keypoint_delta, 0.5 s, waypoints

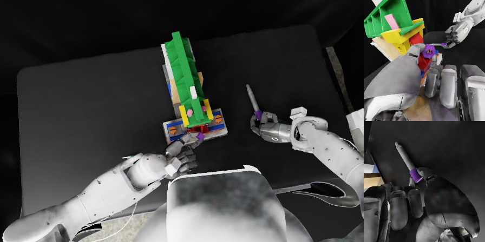R 289 1085 282, -25 54 81, 96 0 29, 21, tips -42 -81 195, -40 -112 195, -23 -78 94, -2 -80 88, 17 -86 79. L 54 957 175, 79 -16 59, 41 86 -31, 30, tips -52 77 190, -52 119 192, -27 82 91, -7 83 86, 12 89 76. Camera 1101, 0 97 23, 100 0 0

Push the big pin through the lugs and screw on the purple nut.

R500484500508499502491499497m500500500r500500500 L500500500497493503503507497t500500500i500501500
